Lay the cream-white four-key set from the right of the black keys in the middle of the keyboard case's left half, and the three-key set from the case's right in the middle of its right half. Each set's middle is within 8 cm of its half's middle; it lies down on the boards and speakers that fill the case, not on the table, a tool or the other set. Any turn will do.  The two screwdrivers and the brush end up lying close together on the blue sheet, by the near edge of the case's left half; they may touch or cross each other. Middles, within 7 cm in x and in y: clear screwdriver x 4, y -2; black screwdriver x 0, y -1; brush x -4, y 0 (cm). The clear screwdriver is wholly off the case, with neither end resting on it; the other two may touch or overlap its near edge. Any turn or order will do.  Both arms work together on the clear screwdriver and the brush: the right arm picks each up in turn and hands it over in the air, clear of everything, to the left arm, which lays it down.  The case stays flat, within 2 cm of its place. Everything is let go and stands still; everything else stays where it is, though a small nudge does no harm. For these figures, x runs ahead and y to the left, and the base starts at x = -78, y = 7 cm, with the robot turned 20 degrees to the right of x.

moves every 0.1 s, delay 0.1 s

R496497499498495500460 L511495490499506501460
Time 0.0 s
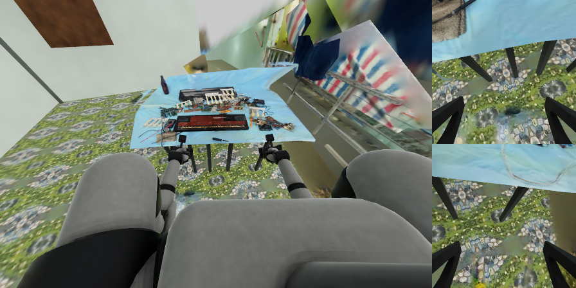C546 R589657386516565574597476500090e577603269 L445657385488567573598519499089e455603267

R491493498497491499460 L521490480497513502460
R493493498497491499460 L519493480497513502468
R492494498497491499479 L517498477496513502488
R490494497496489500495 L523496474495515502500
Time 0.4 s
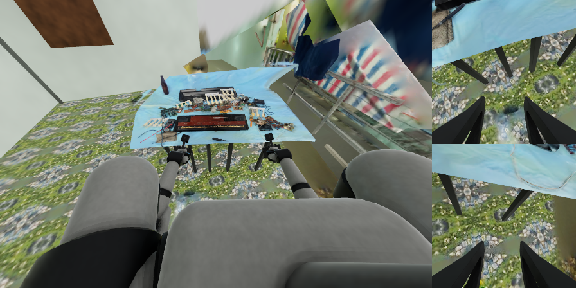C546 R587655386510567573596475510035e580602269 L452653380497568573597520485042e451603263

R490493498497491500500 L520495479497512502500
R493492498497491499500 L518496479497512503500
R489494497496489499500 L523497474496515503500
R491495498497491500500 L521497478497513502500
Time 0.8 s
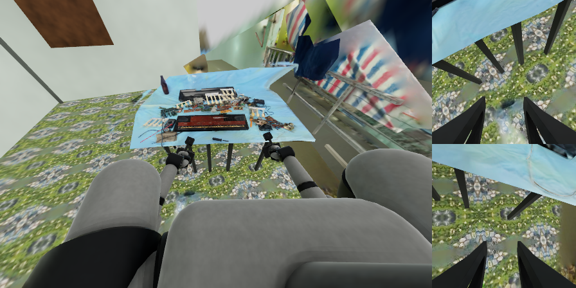C546 R583652384499572570593476526032e586599268 L462650371510571569591522464042e443601257

R492494498497491500500 L518499478496513502500
R488495496496489500500 L524500474495515502500
R491495498497491499500 L521499478497512502500
R492495498497492499500 L519501478497512502500
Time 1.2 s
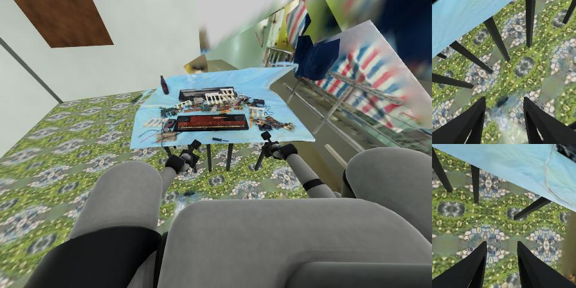C546 R580650383491574566589476538032e591596268 L470648363520574564583522449042e436597253

R489495496496489499500 L523502473496515502500
R491496497497491499500 L520501478497513502500
R493495498497491499500 L518501479497513503500
R489496496496489499500 L523501476497515503500
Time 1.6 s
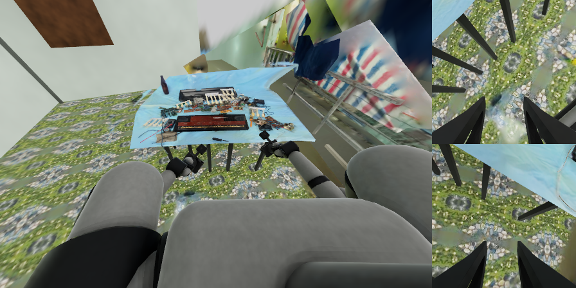C546 R577649382484578561584478550032e595592270 L478650354529578555572520434042e431593252

R491496497497491499500 L521498481499513502500
R492495499498491499500 L519498482499513502500
R489496497497489499500 L523499477497515502500
R491497498497491499500 L521498480498513501500
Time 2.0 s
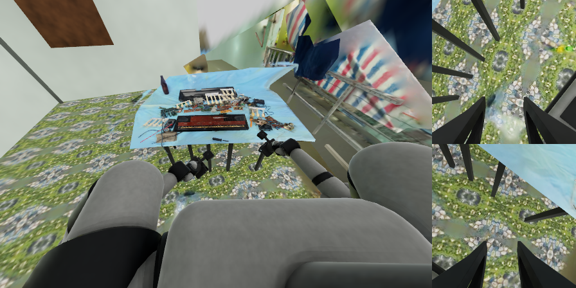C546 R572648380476581554576481562032e598588272 L489651344538581545558518420042e427589253

R493497498497491499500 L518497483499513502500e490484511
R490497497497489499500 L522499477498515503500e490482514
R494500497497491499500 L518499482498512502500
R494500497497492498500 L516498484499512502500
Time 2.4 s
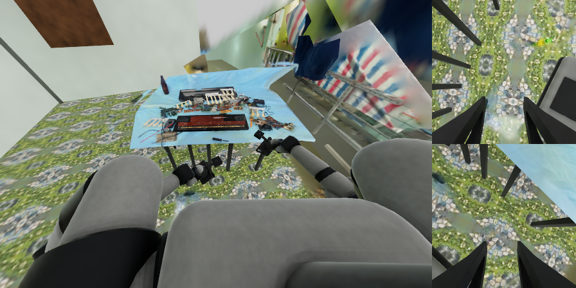C546 R568647379470583547568484572032e601584274 L497651336543583535543516411042e424584256

R491500496497490498500 L522499479498515503500
R491499497497491499500 L520500479497513502500
R494500497497491499500 L518498483498512502500e499489514
R492501496497489499500 L521498480498514502500e500488516
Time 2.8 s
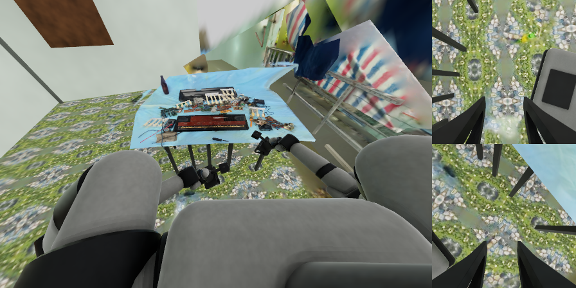C546 R565647378465585540558486580032e601581276 L505651328546586524525513404042e424582260

R492502496497491499500 L518499482499512501500
R493501497497492498500 L518499485499512502500
R491501496496490498500 L522501478497515503500
R491500497497491499500 L520499481498512501500
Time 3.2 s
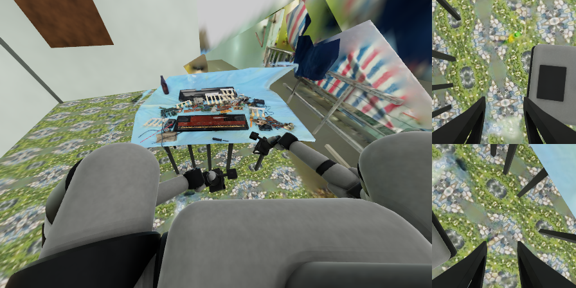C546 R562648376462587532548489587032e602579279 L513651320548587513509510401042e425579264

R492500498498491499500 L518499484499512501500
R488501496497489499500 L521501478498515502500e509496517
R488502496497491500500 L521499480498512501500e509497516
R488500497497491500500 L520497486499512501500
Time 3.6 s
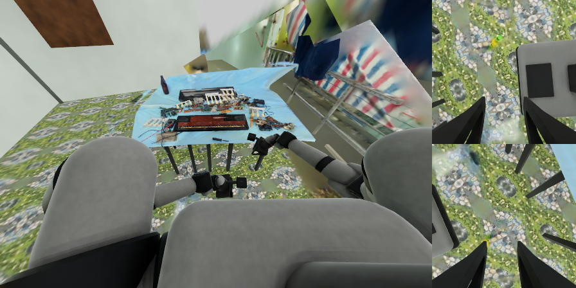C546 R558648374460589522535493593032e601576282 L523652310548588500489506401042e429579270

R489501497497490499500 L518500484498513502500
R489501497497491499500 L519500480497512502500
R492500499498495500500 L511499490499507501500
R494499499499496500500 L508499494500506501500
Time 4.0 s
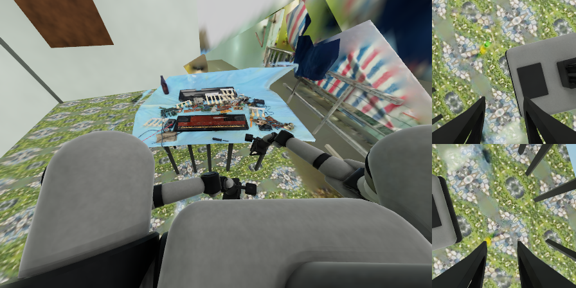C546 R555648373459590514526496597032e600575284 L531651304546588491475503403042e432580275

R493501497499495500500 L507501491500506502500
R493501497498494500500 L509501489499506501500
R494501498498495500500 L508500492499506500500
R495500499499497499500 L504501494500505501500
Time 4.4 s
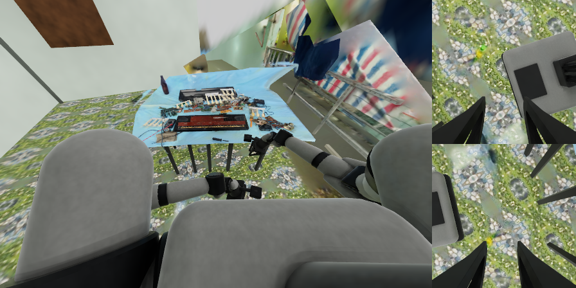C546 R554648372458590510520498598032e599575285 L534652302544589486468501405042e435580277

R494501499499497499500 L504501493500504501500
R494501498499496500500 L505500493499504501500
R495501498499497500500 L503501494499504501500
R496501498499497500500 L503501494500504501500
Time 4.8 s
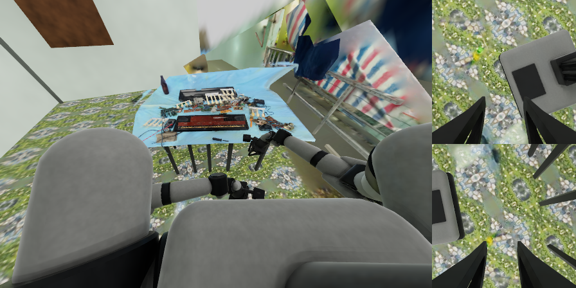C546 R553648372458590508518499598032e598574286 L536652299543589484464500407042e436580278

R496501498 L501501496
R497501499 L500500498
R498501499
R498501499 L499501498
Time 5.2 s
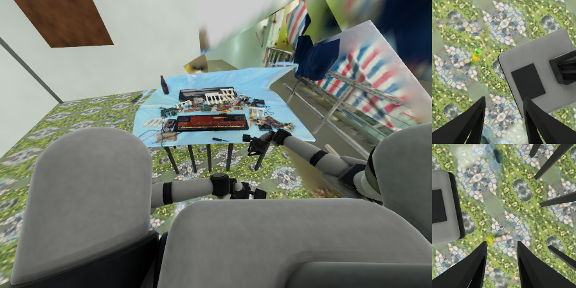C546 R552649372458590507516500599032e598574286 L536652299542589483462500407042e437580279

R498501499
R498500499
hold
hold
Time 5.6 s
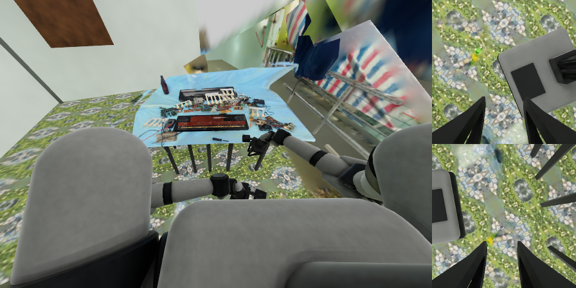C546 R552649372458590507516500599032e598574287 L536652298542589483461500408042e437580279

hold
B505500501
B510501501
B515501502
B518502503
B518502503
B518502503
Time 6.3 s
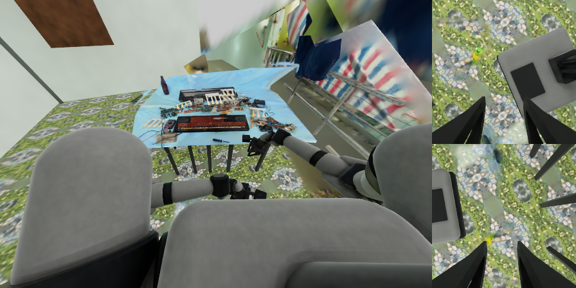C547 R546651370458590507516500599032e593576285 L531654296542589482461500408042e432583277

B518502503
B518502504
B518503504
B519503504
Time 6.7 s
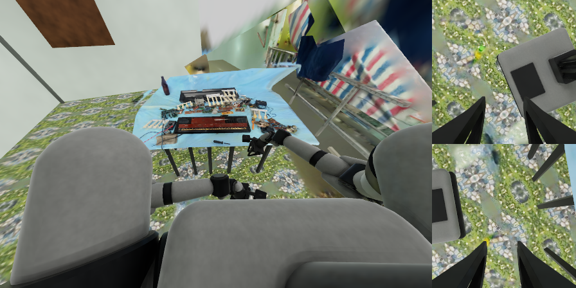C546 R553651371458590507516500599032e599576286 L537654298542589482461500408042e438583279

B519503503
B519502503
B519502503
B518502504
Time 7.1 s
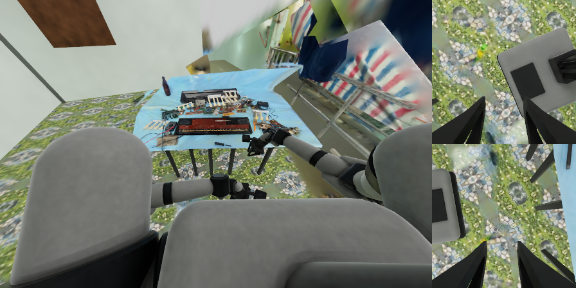C546 R548649374458590507516500599032e594574289 L532652301542589482461500408042e433580281

B518502503
B518503503
B518503503
B519503504
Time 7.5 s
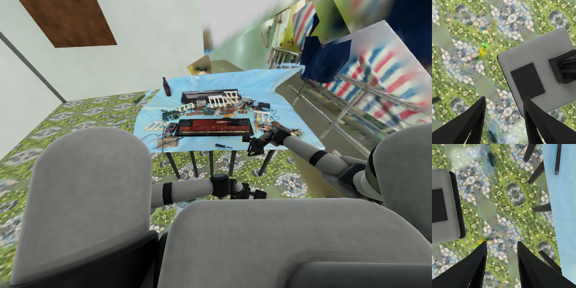C547 R554647371458590507516500599032e600572286 L538650298542589482461500408042e439578279

B519502504
B519502503
B519502503
B518502503
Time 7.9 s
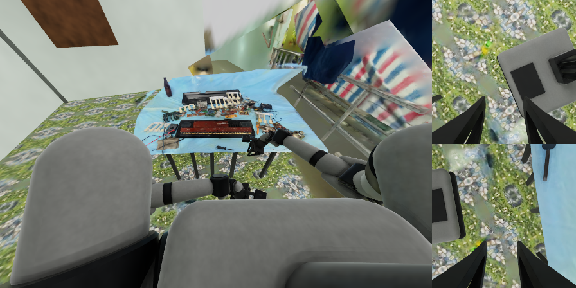C546 R550648372458590507517500599032e596573286 L534651299542589482460500408042e434580281

B518503504
B518503504
B518503503
B519502503
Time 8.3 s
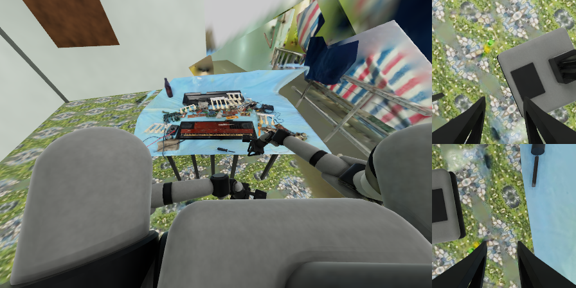C546 R549647373458590506515500599032e596572288 L534650299542589483462500408042e436578279

B519502503
B519502504
B519503504
B518503503
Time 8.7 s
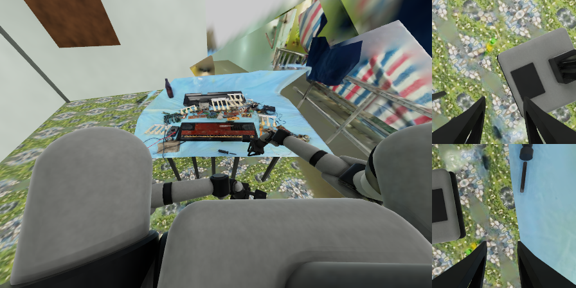C546 R550646372458590506515500599032e598571287 L536649298542589483462500407042e437577278

B518503503
B518502503
B518502504
B519502504
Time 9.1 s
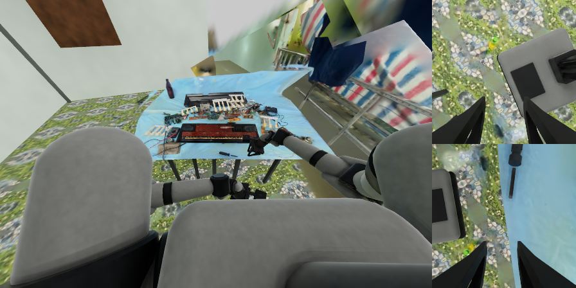C546 R551649373458590506514500599032e599574289 L537652299542589483463500407042e438580278

B519502504
B519503503
B518503503
B518503503
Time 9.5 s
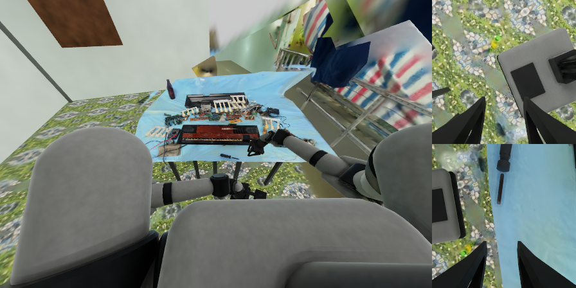C546 R549649372458590506515500599032e596575287 L534652299542589483461500408042e435581279

B518502503
B518502504
B519502503
B519502503
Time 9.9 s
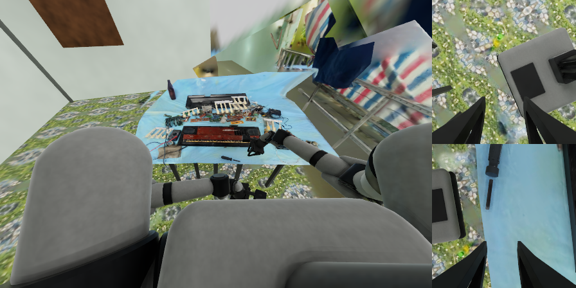C546 R550648372458590507515500599032e596574287 L535651298542589483461500408042e435580279

B519503504
B519503503
B518503504
B518502503
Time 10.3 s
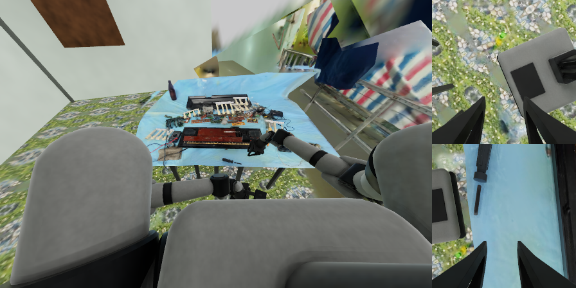C546 R551648373458590507516500599032e597573287 L535651299542589482461500408042e436580280

B518502503
B518502504
B519502504
B519503504
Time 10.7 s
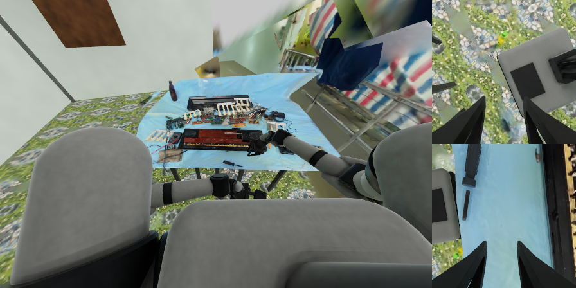C546 R549645372458590506515500599032e596571287 L535648298542589483462500407042e436577278

B519503503
B519503503
B518502503
B518502503
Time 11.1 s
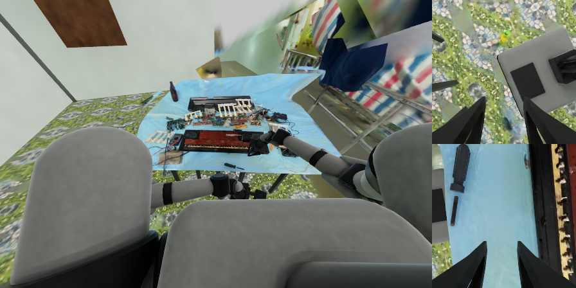C547 R550649370458590507516500599032e596574284 L534652296542589482461500408042e435581277

B518502503
B518502503
B519503504
B519503504
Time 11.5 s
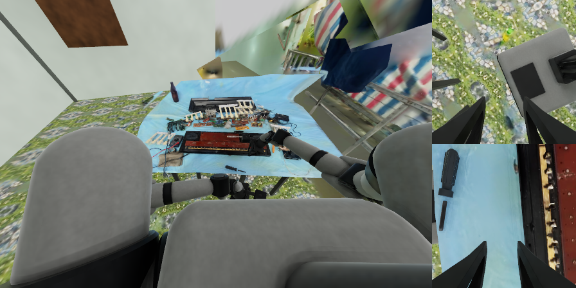C546 R546649367458590506514500599032e594574283 L532652294542589483463500407042e433581273

B519503504
B519502503
B518502503
B518502503
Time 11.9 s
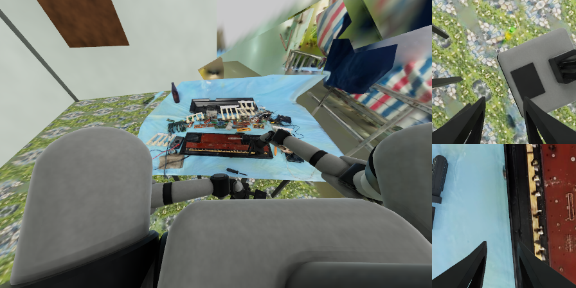C546 R547651375458590507515500599032e593576290 L531654302542589483461500408042e432583282

B518502503
B518502503
B519502504
B519503504
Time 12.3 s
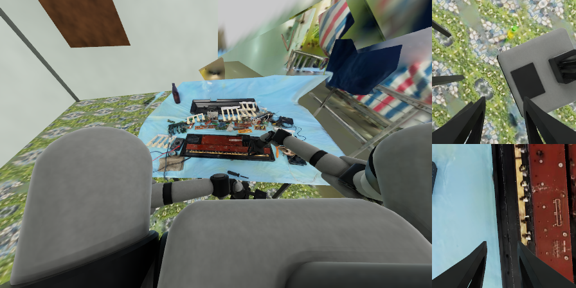C546 R550648372458590506514500599032e597574288 L535651298542589483462500407042e436580278

B519503503
B519503503
B518502503
B518502504
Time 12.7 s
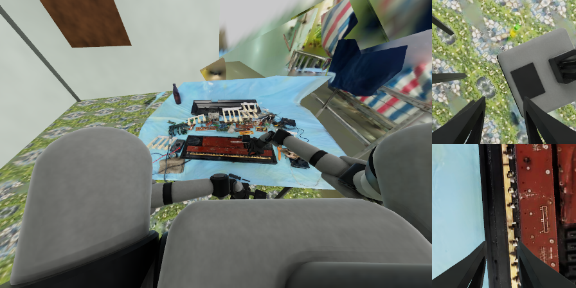C546 R551649369458590507515500599032e598574284 L536652295542589483461500408042e437580276

B518502504
B518502503
B519503503
B519503503
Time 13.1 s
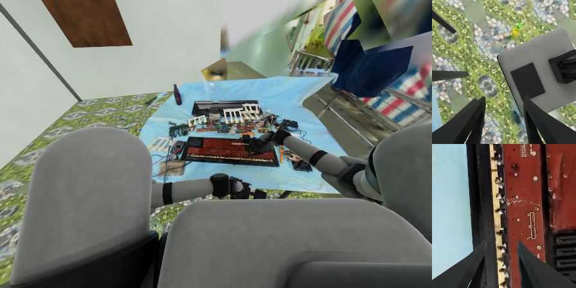C546 R552648376458590506514500599032e600573291 L538651302542589483462500407042e439580282

B519503503
B519502504
B518502504
B518502503
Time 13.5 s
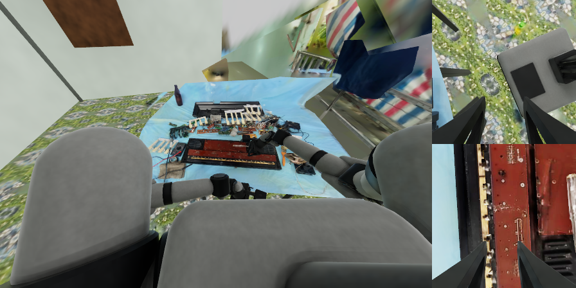C547 R554650373458590506515500599032e601575289 L539653300542589483462500408042e440581280

B518502503
B519503503
B519503504
B519503504
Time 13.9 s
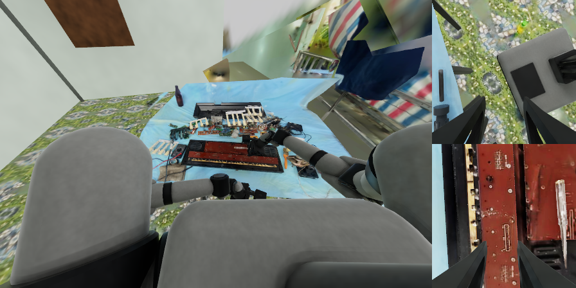C547 R549650369458590506515500599032e596575285 L534653296542589483462500408042e435581276

B519502503
B518502503
B518502503
B518502504
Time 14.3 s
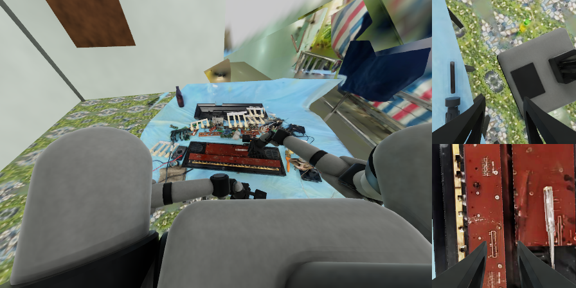C546 R548650372458590506515500599032e595575287 L533653298542589483462500407042e434581278

B518502504
B519502503
B519503503
B519503503
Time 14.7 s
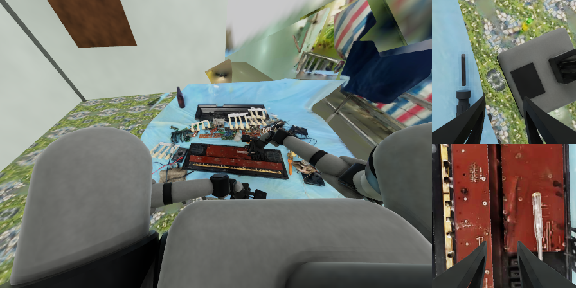C546 R551650371458590506515500599032e598576286 L536653297542589483462500408042e437582277

B519503504
B518502504
B518502503
B518502503
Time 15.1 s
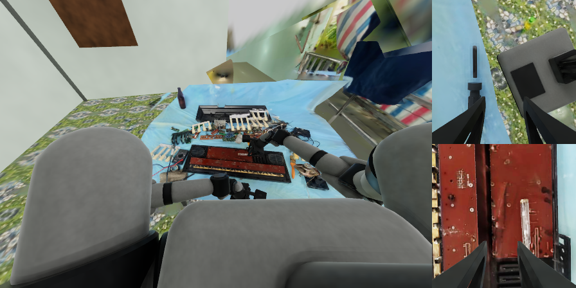C546 R551650372458590507515500599032e597576288 L535653299542589483461500408042e436582279

B519502503
B519502503
B519503504
B519503504
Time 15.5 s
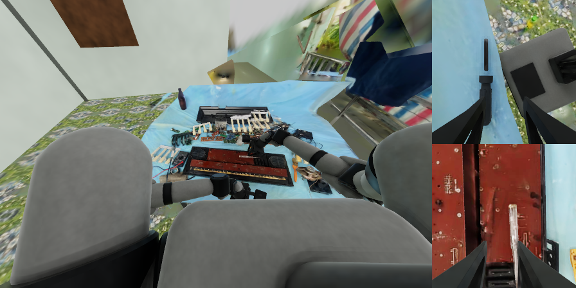C546 R552649371458590507515500599032e598574286 L537652298542589483461500408042e437580278

B518503504
B513502502
B508501501
hold
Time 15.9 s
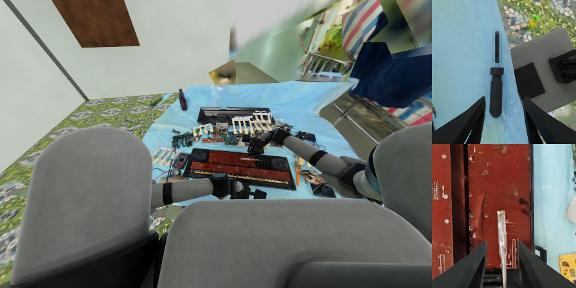C546 R554649369458590507516500599032e600574284 L538652296542589482461500408042e439580276

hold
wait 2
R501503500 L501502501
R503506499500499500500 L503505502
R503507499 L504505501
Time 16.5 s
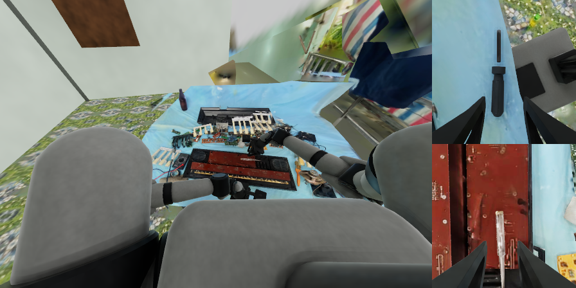C546 R554649369458590507515500599032e600574283 L538653295541589482461500408042e440581276

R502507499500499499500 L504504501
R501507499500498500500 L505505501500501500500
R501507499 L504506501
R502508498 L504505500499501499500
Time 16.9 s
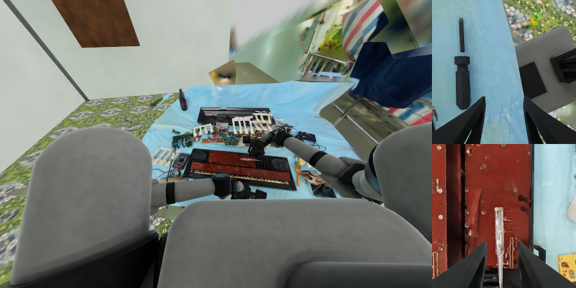C546 R556651369458591506513499599032e600574283 L540654296541590482460500408042e441581277

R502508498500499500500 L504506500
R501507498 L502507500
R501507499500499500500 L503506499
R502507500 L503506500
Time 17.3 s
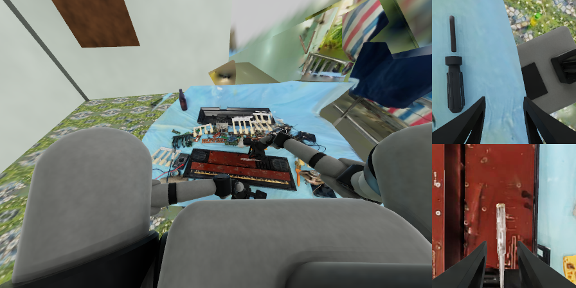C546 R557654368458591505512499599032e599575283 L540657296541589481460500409042e442583277

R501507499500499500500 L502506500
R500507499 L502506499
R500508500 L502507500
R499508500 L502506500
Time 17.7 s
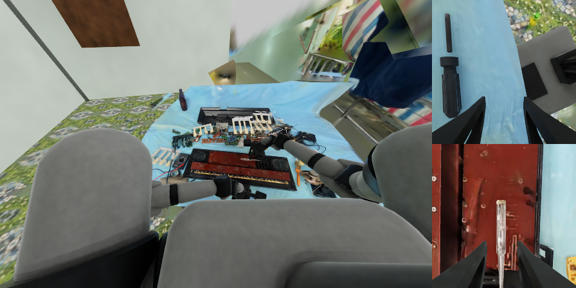C546 R557656368459591505511499599032e598576284 L541659296541589481459499409042e443584276

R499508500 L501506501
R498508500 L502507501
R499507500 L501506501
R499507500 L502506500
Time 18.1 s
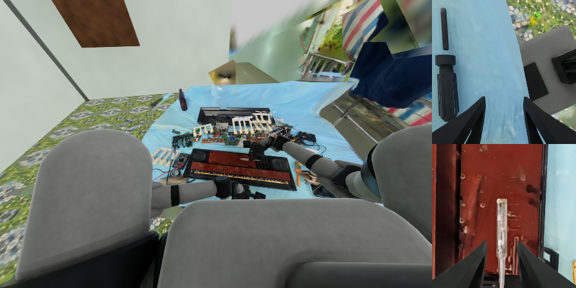C546 R557659367459591504510500599032e597577284 L540661296541589481459499409042e444585276

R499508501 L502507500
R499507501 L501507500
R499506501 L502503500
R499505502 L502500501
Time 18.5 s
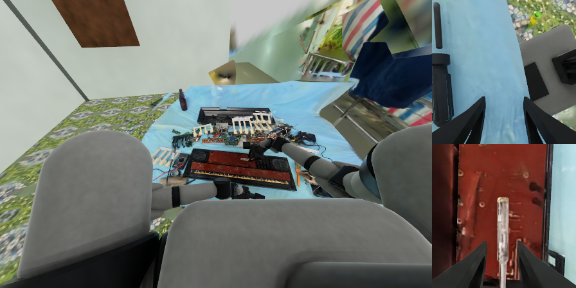C546 R557661367458591504510500599032e596578284 L540664296541589481459499409042e444585276

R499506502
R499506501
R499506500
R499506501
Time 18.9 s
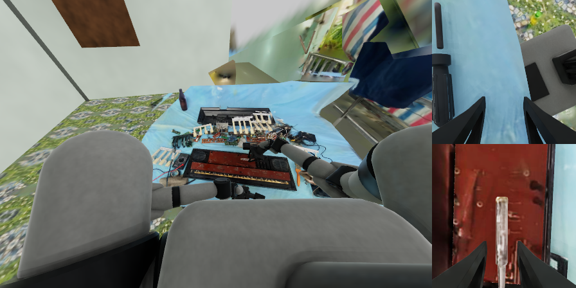C546 R557663367459591504510500599032e595579285 L541664296541589481460499409042e444585275

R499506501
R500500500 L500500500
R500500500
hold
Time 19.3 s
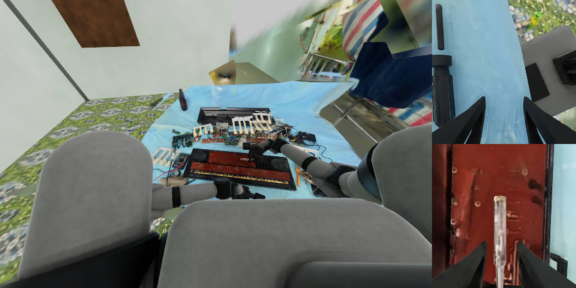C546 R557663368458591505511500599033e594579285 L541663296542589481460500409042e444585275

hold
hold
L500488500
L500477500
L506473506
